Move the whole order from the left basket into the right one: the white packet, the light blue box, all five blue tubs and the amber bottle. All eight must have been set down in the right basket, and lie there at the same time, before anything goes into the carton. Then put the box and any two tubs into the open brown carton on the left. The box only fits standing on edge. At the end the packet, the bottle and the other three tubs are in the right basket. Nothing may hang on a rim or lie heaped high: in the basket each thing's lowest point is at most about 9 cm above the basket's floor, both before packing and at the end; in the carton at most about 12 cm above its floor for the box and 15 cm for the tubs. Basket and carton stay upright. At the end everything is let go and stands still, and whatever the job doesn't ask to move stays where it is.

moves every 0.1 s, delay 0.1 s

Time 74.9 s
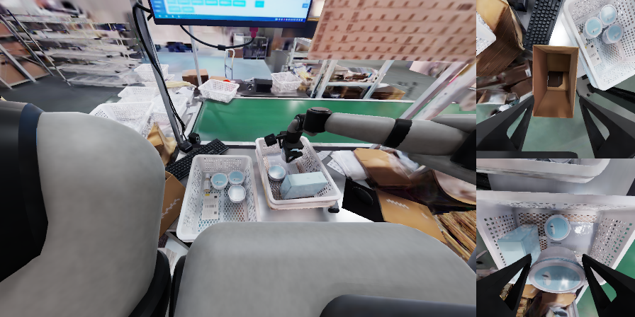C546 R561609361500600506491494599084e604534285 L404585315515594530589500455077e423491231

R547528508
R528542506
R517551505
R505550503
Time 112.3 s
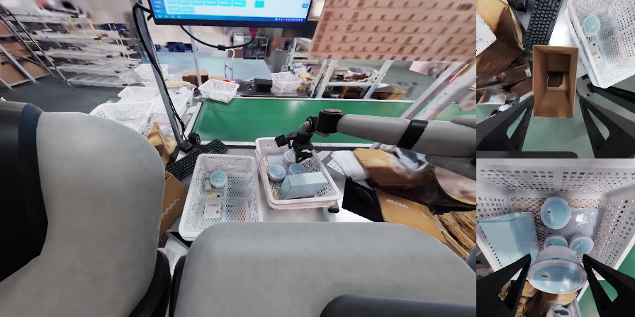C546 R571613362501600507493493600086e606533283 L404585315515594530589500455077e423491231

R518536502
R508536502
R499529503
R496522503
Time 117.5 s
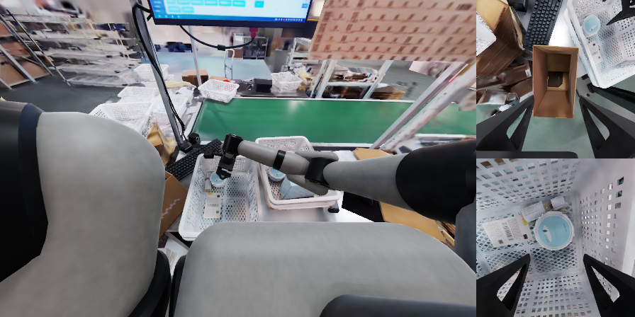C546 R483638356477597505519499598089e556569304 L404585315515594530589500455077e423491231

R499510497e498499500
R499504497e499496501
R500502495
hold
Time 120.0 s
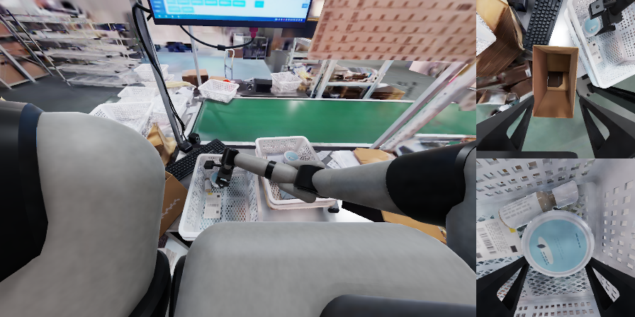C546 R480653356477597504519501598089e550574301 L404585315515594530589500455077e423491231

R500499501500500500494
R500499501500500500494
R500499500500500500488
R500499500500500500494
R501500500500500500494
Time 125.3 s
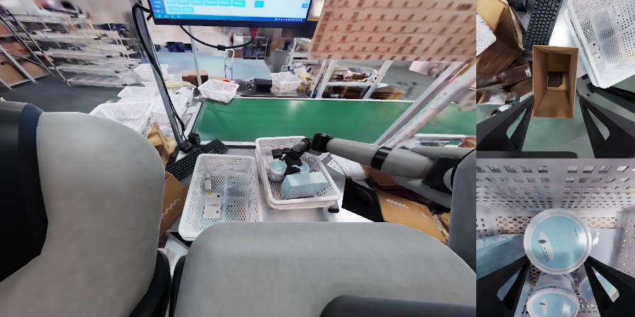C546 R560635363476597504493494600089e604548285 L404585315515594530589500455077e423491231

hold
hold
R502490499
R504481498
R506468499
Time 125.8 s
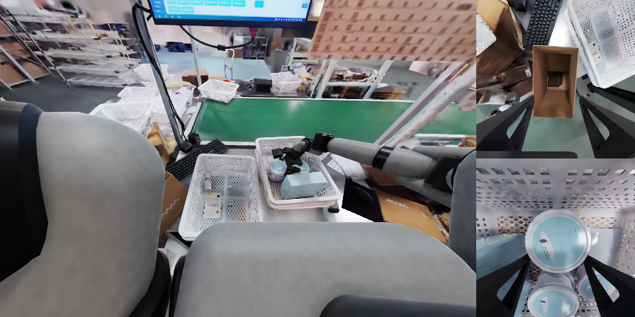C546 R560632363476597505492493599089e605546284 L404585315515594530589500455077e423491231

R506462499
R502458499499499500500
R498457499
R484464497502493500500
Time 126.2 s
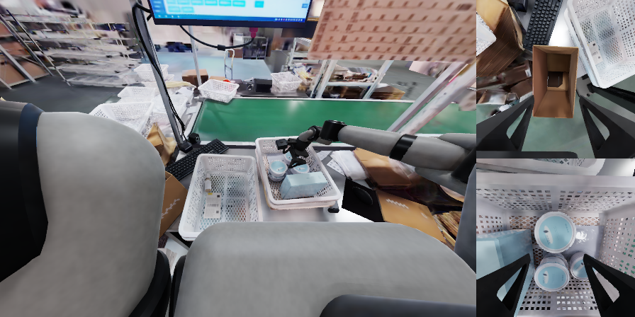C546 R561616363476597505492493599089e607538282 L404585315515594530589500455077e423491231

R472473495504488501500
R454486491506481503500
R443495489507477503500
R433502486508474503500
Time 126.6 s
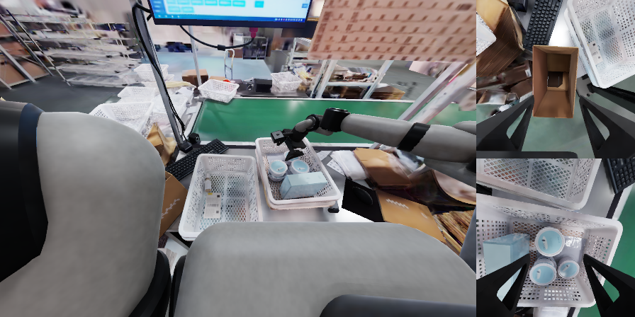C546 R545608362472596508469483594089e606536284 L404585315515594530589500455077e423491231

R431501488509474504500
R432501489509474504500
R433502488509474504500
R433502488509474504500e476525520
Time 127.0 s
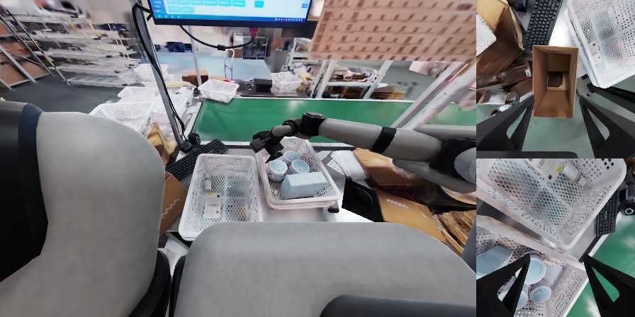C546 R518607358464593510438469572089e599542290 L404585315515594530589500455077e423491231

R435503489509475504500e472526521
R434503489508475504500
R434501490508474503500
R435503489509475503500
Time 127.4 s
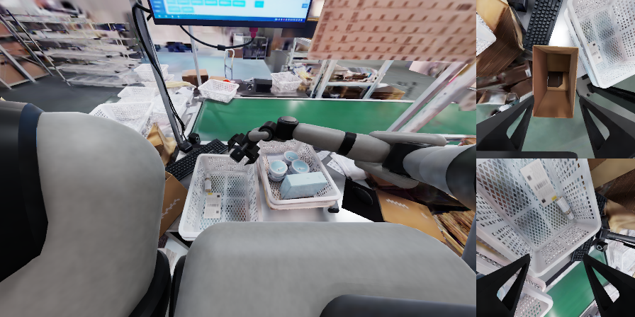C546 R492608355457590507419458541089e587550299 L404585315515594530589500455077e423491231

R436507488509476503500
R446519489507480503500
R455529490505483503500
R471545491502489501500
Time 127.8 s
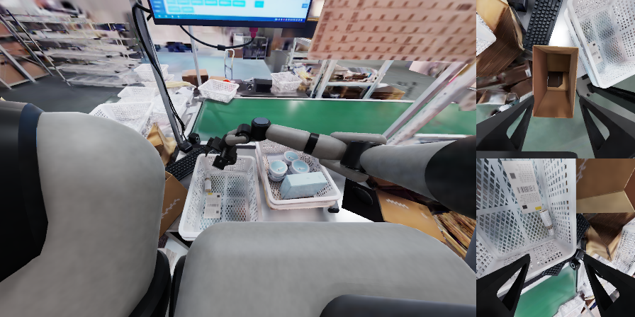C546 R471614352451587505413451509089e572557305 L404585315515594530589500455077e423491231

R482554493501494500500
R491552493500497500500
R495546494
R497531496
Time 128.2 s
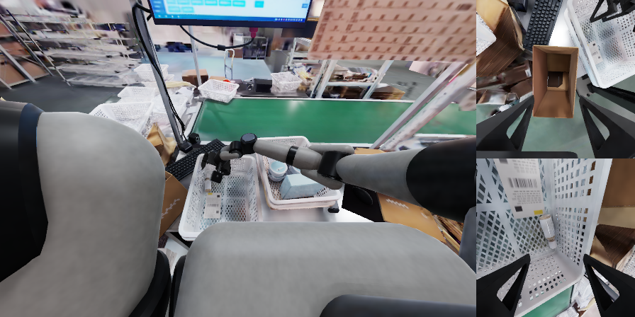C546 R467634352451587504413451505089e563564305 L404585315515594530589500455077e423491231

R496521495
R497510496
R498504497
R499501497
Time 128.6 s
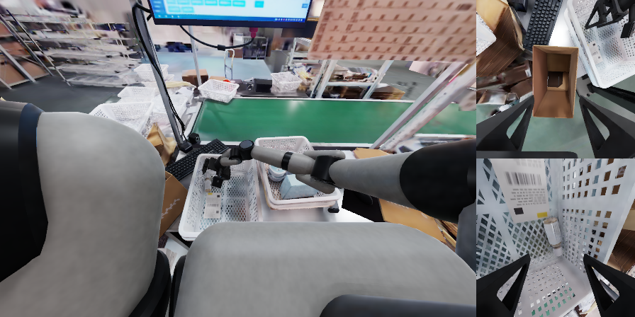C546 R467639351451587504413451505089e560567304 L404585315515594530589500455077e423491231

R499502497
R499502497
R499501498
hold
hold
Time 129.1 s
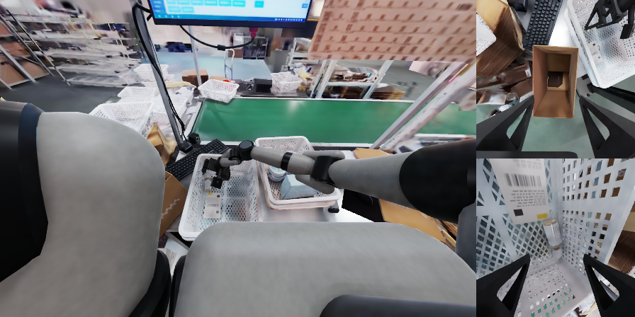C546 R466639351451587503413451505089e558567304 L404585315515594530589500455077e423491231

hold
R497506499499498500494
R494513499499496500494
R490517500500495501488
R486515501500496501488
R485514500500498501488
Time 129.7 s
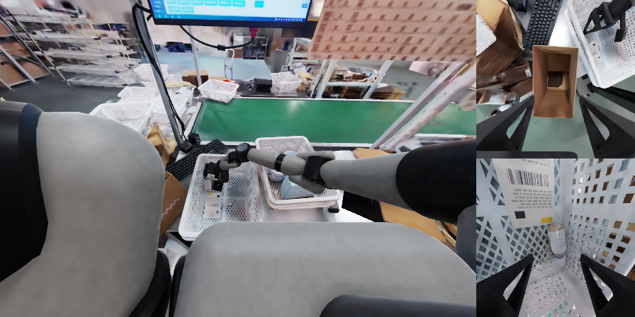C546 R465648351452588499412452499072e551568304 L404585315515594530589500455077e423491231

R484512499500499502488
R488510500499500502488
R491508501499500501490
R493502501500500501495
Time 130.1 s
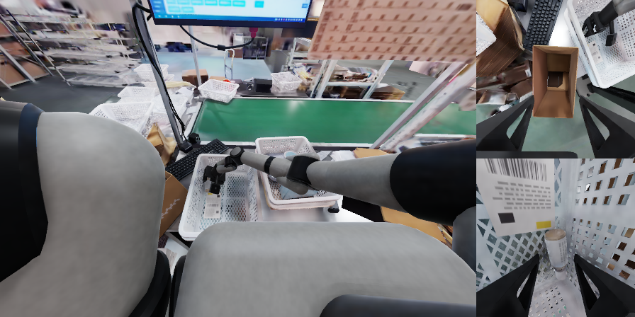C546 R461654350452588499412452497055e543568304 L404585315515594530589500455077e423491231

R494497500
R498496501
R498496501
R498496502
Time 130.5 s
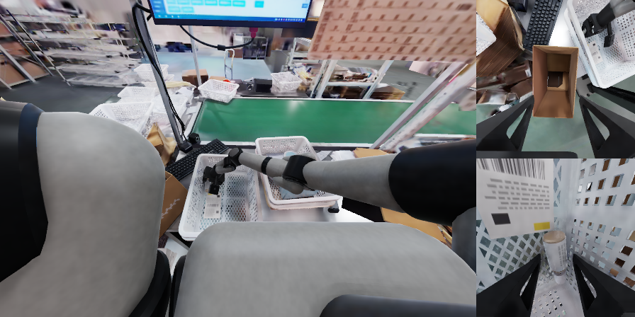C546 R459653350451587498413451497053e541568304 L404585315515594530589500455077e423491231

R501499502
hold
R501501501500501500492
R501503501500501499492
R501503500500500500485
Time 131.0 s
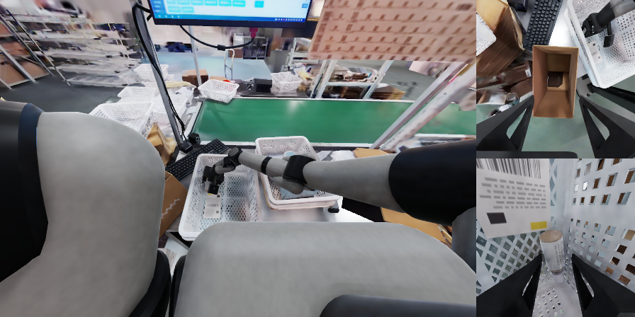C546 R459653350451587499413451497045e541568304 L404585315515594530589500455077e423491231

R500502500500500500485
R498500500500500501485
R498499499499500500485
R500500499499500500485
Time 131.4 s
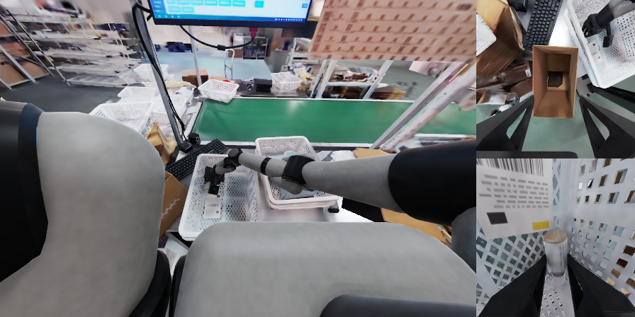C546 R459654351451587499413451498032e540568304 L404585315515594530589500455077e423491231

R500499499500500500485
R500499499500500500492
R500499500500500500492
R499499500500500500492
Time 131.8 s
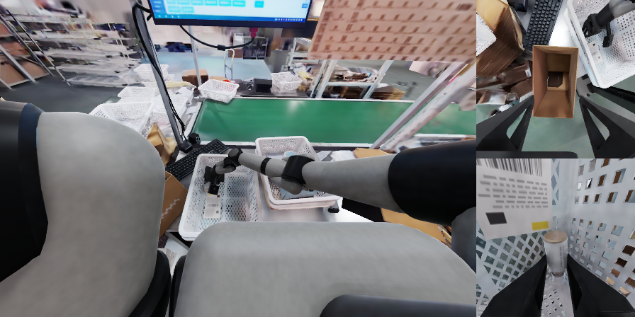C546 R459654351451587499413451498031e541569304 L404585315515594530589500455077e423491231

hold
R504491500
R509483500
R519469503500501499490
R527458507500503499490
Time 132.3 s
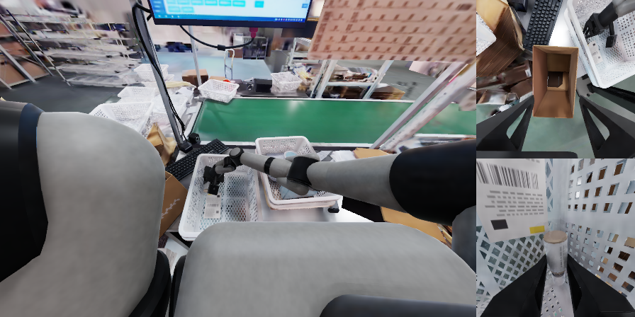C546 R461648349449586497414449499031e549568304 L404585315515594530589500455077e423491231

R526455507496509500490
R524459506493514500490
R521460503491518500490
R519458502489521500490
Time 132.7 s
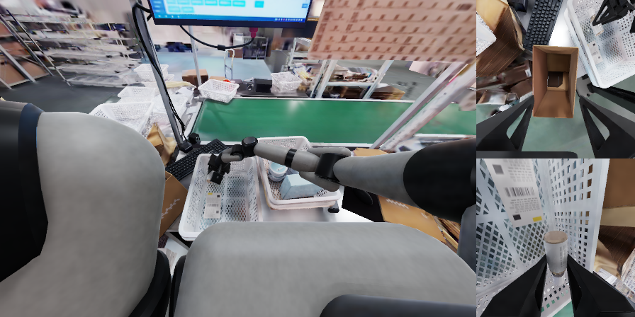C546 R468629350447585499417448520031e566564304 L404585315515594530589500455077e423491231

R523462506489523501490
R528466510489523501490
R538475517490524500490
R543478524492525500490
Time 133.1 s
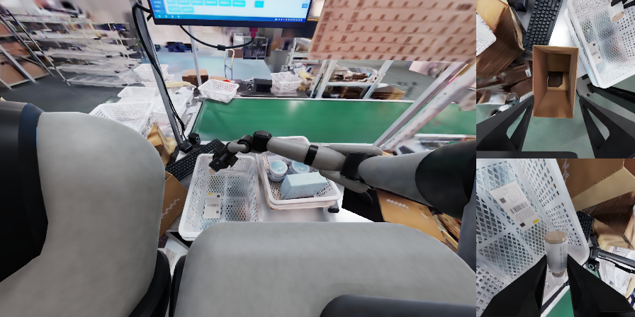C546 R478616353445583503431452554031e579560301 L404585315515594530589500455077e423491231

R550486528492525500490
R554492530492525500490
R557495533493526500490
R556495532493526500490
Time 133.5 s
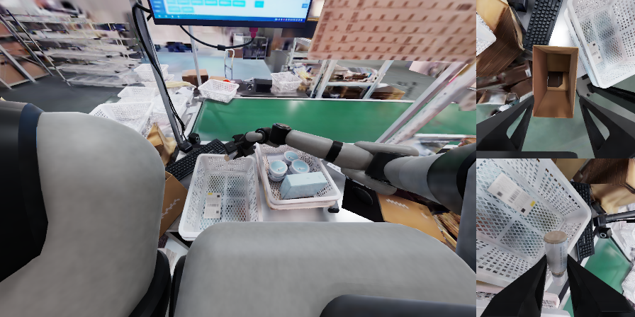C546 R499612365448584513456460581031e589557296 L404585315515594530589500455077e423491231

R555496531493525501490
R554494533494525501490
R555494533494526500490
R556495533494526500490
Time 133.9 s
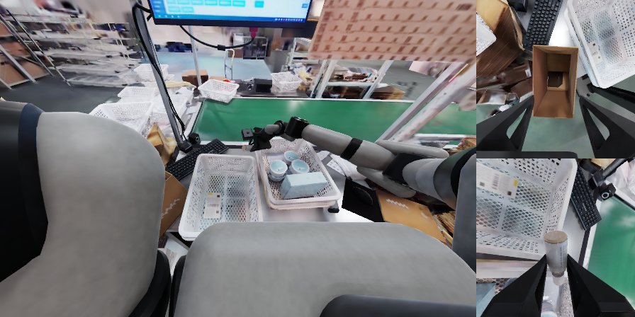C546 R521610377454586522488470595031e595554293 L404585315515594530589500455077e423491231

R555498533494525501490
R553501532494525501490
R544512526495521500490
R533521521496517501490
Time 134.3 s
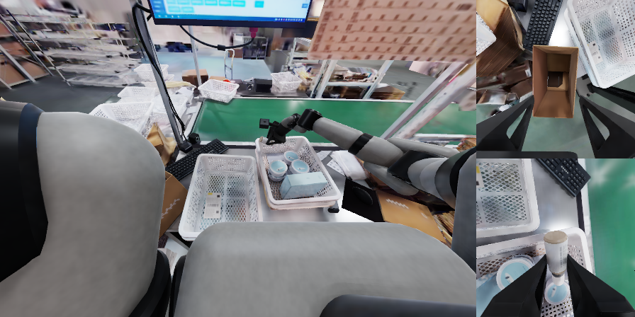C546 R543612389462588529521478595031e595555294 L404585315515594530589500455077e423491231

R519535514497511501490
R514545510498508501490
R505544504499504500490
R499539502
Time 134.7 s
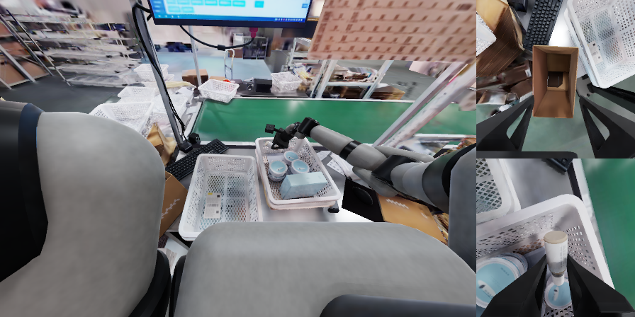C546 R550629392465589529534483593031e591561295 L404585315515594530589500455077e423491231

R496528503
R497519504
R500513505
R501512504
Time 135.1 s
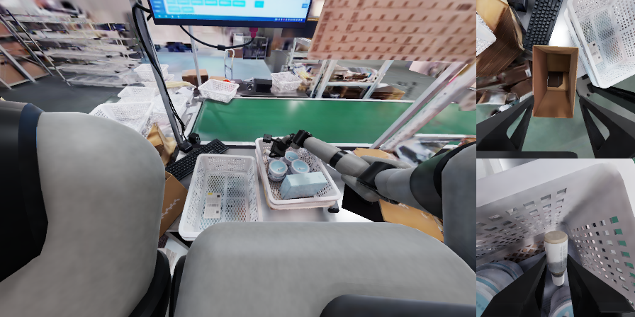C546 R549640392465589528533483593031e587566296 L404585315515594530589500455077e423491231

R500505503
R500500502
R500499501
hold
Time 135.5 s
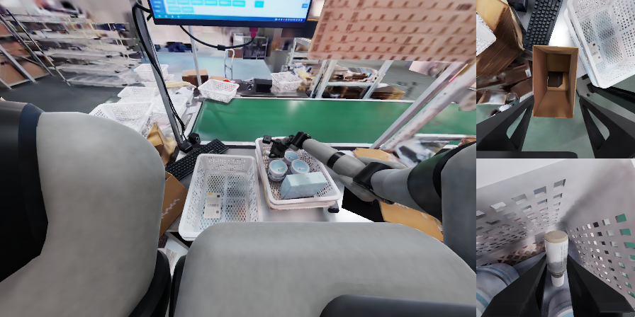C546 R549641393465589530533482593030e586567296 L404585315515594530589500455077e423491231

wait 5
R500499501500500500518 L500499500500500500512
R501499501500500500518 L500499500500500500512
R500499501500500500513 L499499500500500500508
hold
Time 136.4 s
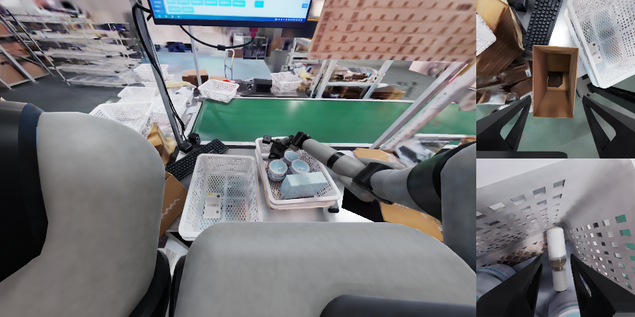C546 R549641393465589530533482593046e586567296 L404585315515594530589500455088e423491231

hold
hold
hold
R500489499
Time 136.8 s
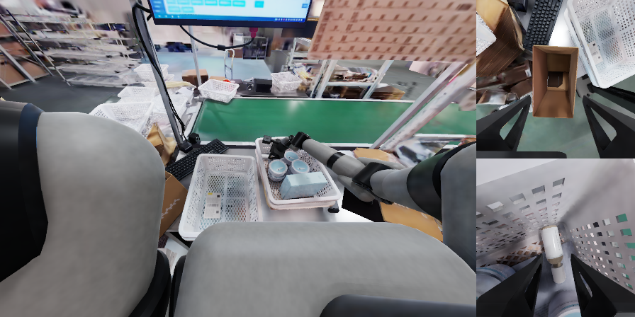C546 R549642393465589530534482593047e586567296 L404585315515594530589500455088e423491231

R500479498
R502466495 L510500502500503500500
R505459494 L520501504500507500500
R511450491 L539502509501515500500
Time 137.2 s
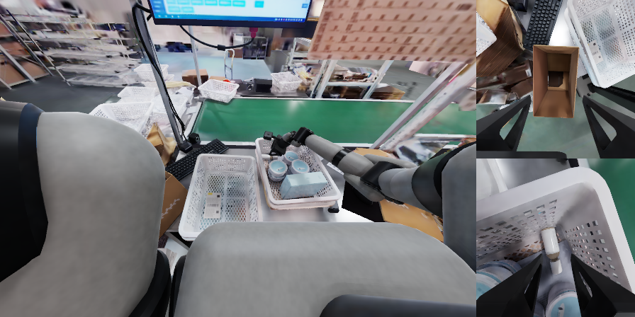C546 R550630393465588531534481592047e591562294 L406585315516594529588500452088e423491232

R515445488 L554502513501520500500
R526449484 L566502516500524499500
R534457481499499500500 L569503516500526499500
R550470476 L569505514500525499500
